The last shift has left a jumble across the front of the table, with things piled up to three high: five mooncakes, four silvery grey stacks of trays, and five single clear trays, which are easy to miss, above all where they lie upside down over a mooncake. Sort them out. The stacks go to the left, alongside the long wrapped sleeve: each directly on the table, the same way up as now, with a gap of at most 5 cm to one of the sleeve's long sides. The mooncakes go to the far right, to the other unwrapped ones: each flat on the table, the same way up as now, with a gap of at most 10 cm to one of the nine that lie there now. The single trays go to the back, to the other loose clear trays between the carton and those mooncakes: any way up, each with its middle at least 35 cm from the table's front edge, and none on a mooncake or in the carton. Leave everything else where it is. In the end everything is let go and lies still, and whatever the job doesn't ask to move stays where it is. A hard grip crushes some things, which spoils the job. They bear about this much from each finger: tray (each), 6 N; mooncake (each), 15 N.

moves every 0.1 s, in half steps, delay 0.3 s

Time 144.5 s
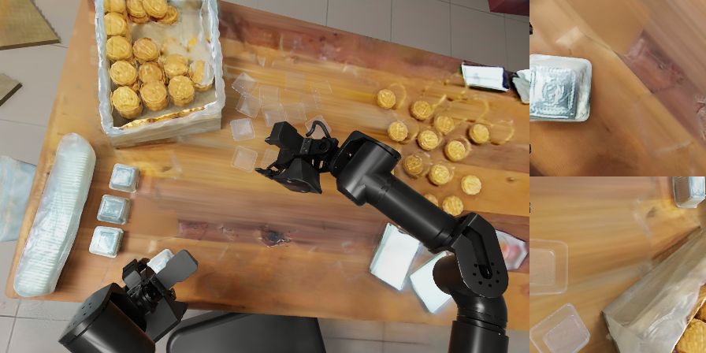C574 R542715310440578520532500595077e625643238 L481719234510597520564509424081e441631162

hold
L503528507500502500500
L506558513
L507554507498502502500
L505552507
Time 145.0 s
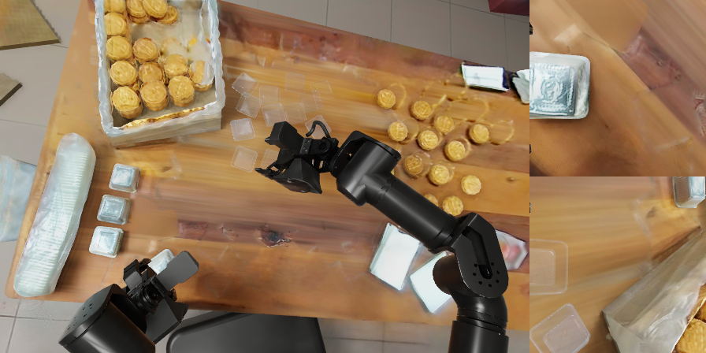C574 R542715310440578520532500595078e625643238 L482720234511597521564509424081e442631163

L506558515
L505560507498500500495
L503548507498500500495
L501524504500500500495
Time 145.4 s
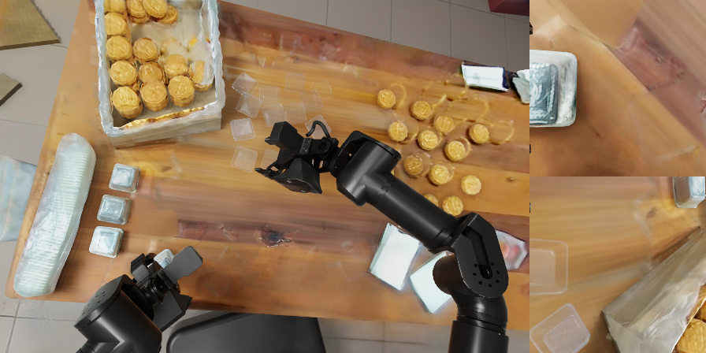C574 R542715310440578520532500595078e625643238 L483730237510597521563510423081e443636166

L500510500500500500495
L500500500500500500495
L500500500500500500495
L500500500500500500495
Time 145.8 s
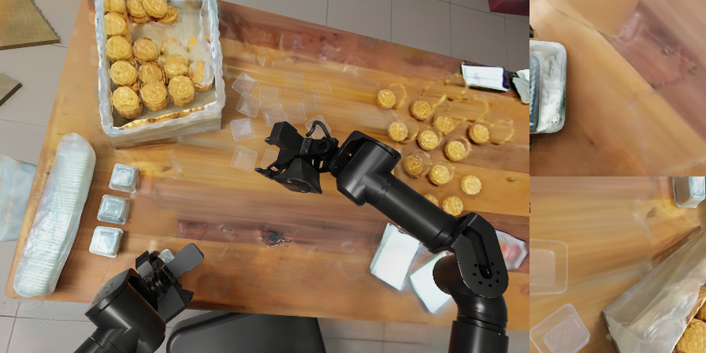C574 R542715310440578520532500595078e625643238 L484738238511597520563509423076e445640169

L500500500500500500495
L500500500500500500495
L500500500500500500495
L500500500500500500495
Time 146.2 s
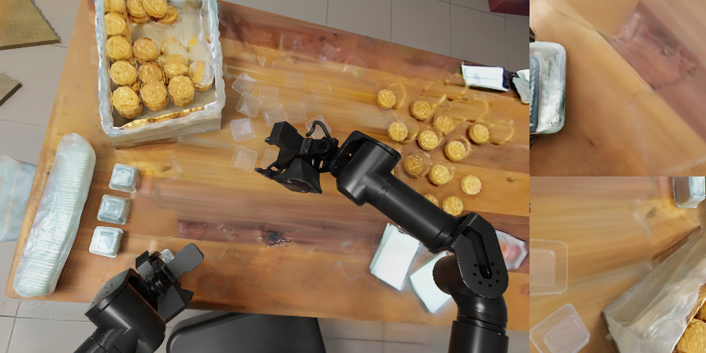C574 R542715310440578520532500595078e625643238 L484738238511597520563509423070e445640169

L500500500500500500495
L500500500500500500495
L500500500500500500495
L500502500500500500508
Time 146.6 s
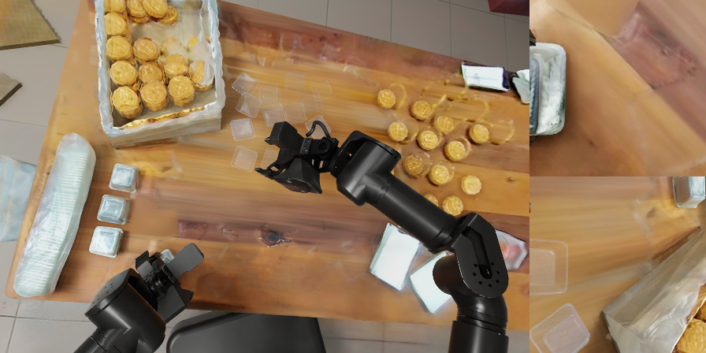C574 R542715310440578520532500595078e625643238 L484738238511597520563509423066e445640169

L500482500
L498460500
L492436503
L486426502
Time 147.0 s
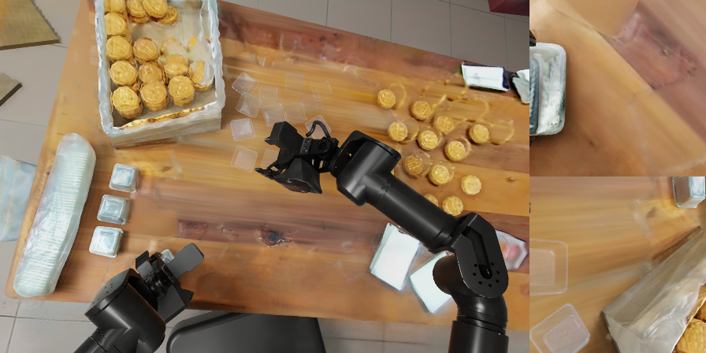C574 R542715310440578520532500595078e625643238 L484738237510597520563509423065e445640168

L474428500
L468432499
L478460501
L494486501
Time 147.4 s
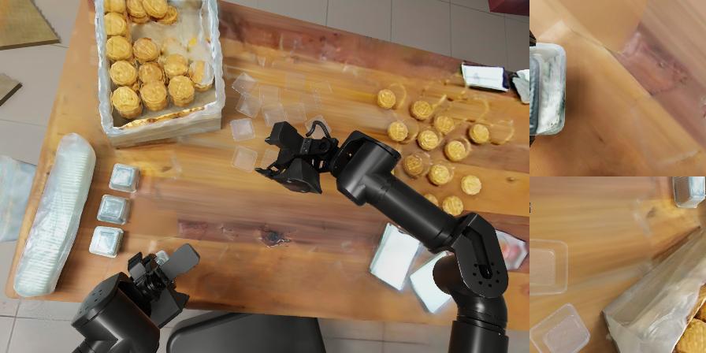C574 R542715310440578520532500595078e625643238 L481726237511598519563508423065e443634166

hold
hold
hold
L494502501500496500500e498502498
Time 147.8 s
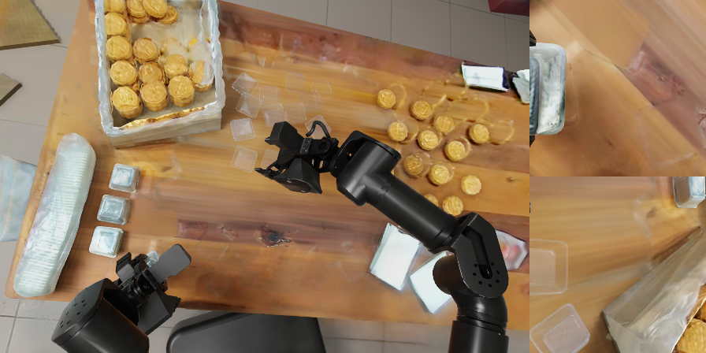C574 R542715310440578520532500595078e625643238 L478719237511597520563509423065e442630162

L477504507502482498500e495506495
L452508513505466497500e492514489
L429512514505452497500e488520484
L414516508502444498500e486522482
L408516497500440498500e487524480
L409514487498442500500e487522478
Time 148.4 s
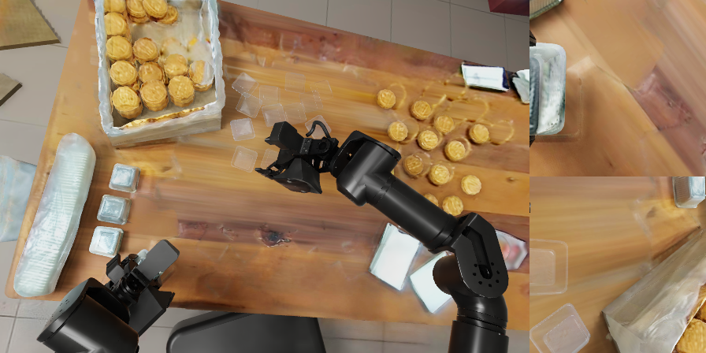C574 R542715310440578520532500595078e625643238 L471721238508597523575510434065e440632161

L418514480496450499500e488520482
L438510481496462499500e492516485
L460506486496476499500e495510491
L484502496498490500500e498504498
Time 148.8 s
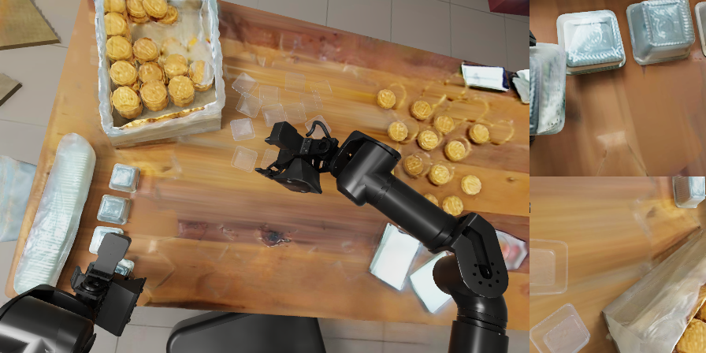C574 R542715310440578520532500595078e625643238 L453724237498597524595509469065e438636157

L496498501
hold
hold
hold
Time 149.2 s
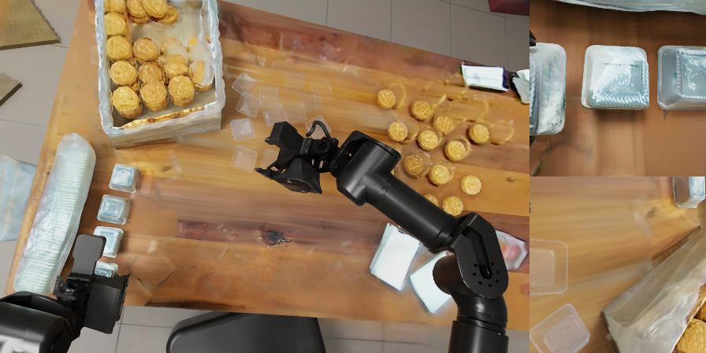C574 R542715310440578520532500595078e625643238 L447725234495598522598509483065e437638156

L486518500
L474536498
L475546492
L483544494
L490536497
L494532497
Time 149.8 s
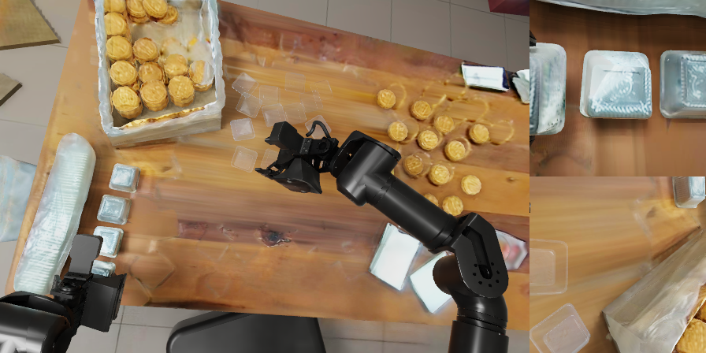C574 R542715310440578520532500595078e625643238 L444729234495597522598509483065e437639156

L500522498
L500516498
L498508500500500500514
L498504500500500500509
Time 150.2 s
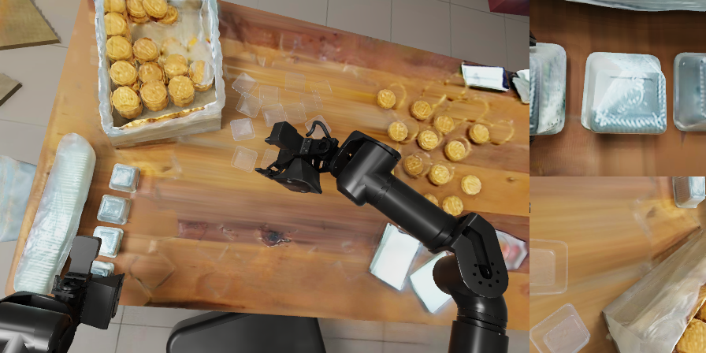C574 R542715310440578520532500595078e625643238 L442736234495597522598509483065e437642156

L498502500500500500505
hold
hold
hold
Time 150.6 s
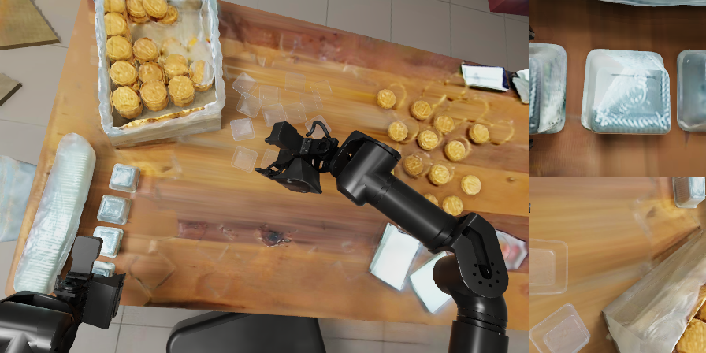C574 R542715310440578520532500595078e625643238 L442737234495597522598509483074e437643156

L501480496
L501460492
L503434492
L505420493
L505416495502502500508
L505416495502502500508
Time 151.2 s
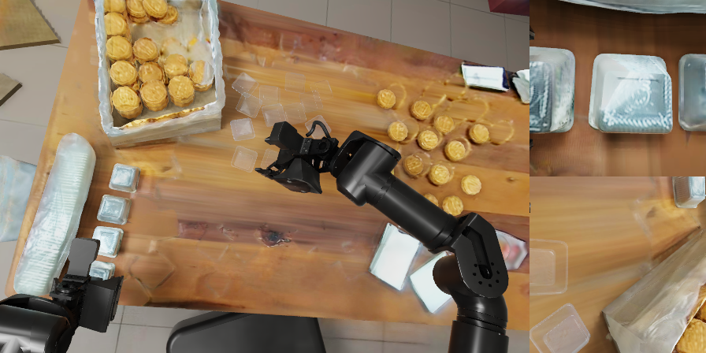C574 R542715310440578520532500595078e625643238 L442733232495598521598509484074e436641154

L504450499502500500506
L502480502
hold
hold
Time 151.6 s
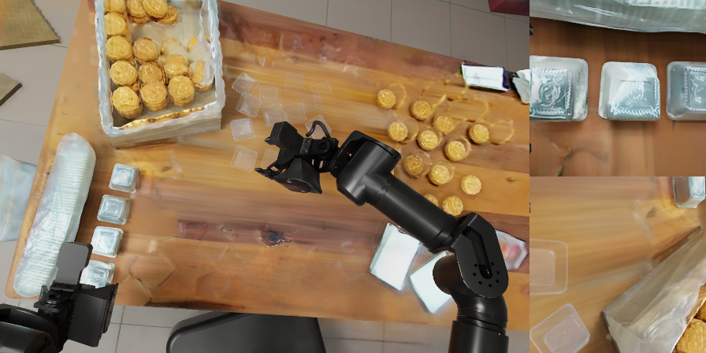C574 R542715310440578520532500595078e625643238 L442718230495598521598509483081e435635151

hold
hold
hold
hold
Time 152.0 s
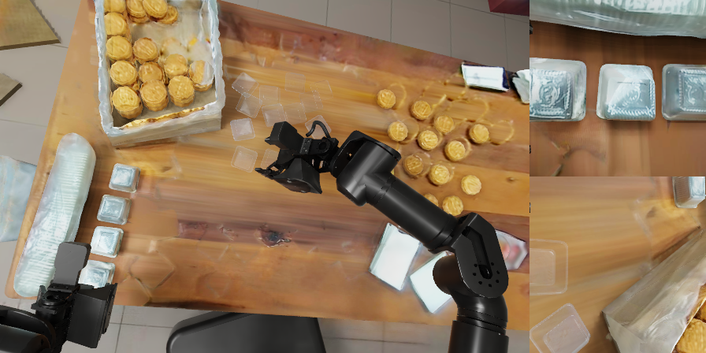C574 R542715310440578520532500595078e625643238 L443716231495597522598509484082e435634151

hold
hold
hold
hold
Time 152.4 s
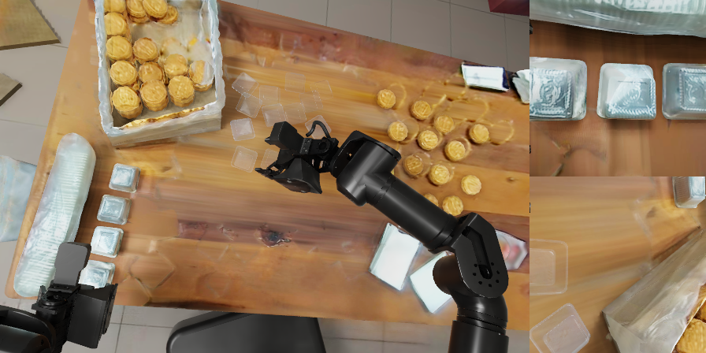C574 R542715310440578520532500595078e625643238 L443716231495597522598509483082e435634151

hold
hold
hold
hold
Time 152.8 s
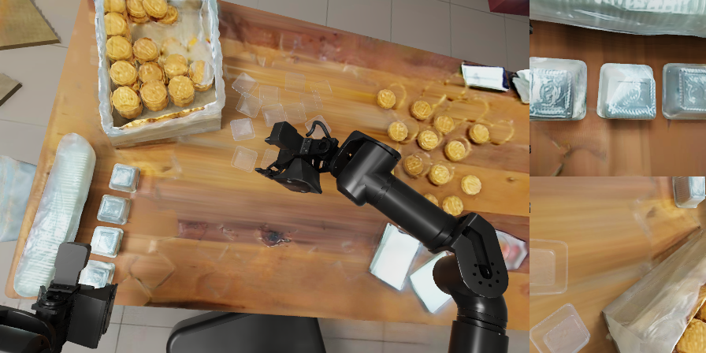C574 R542715310440578520532500595078e625643238 L443716230495597522598509483082e435634151

done
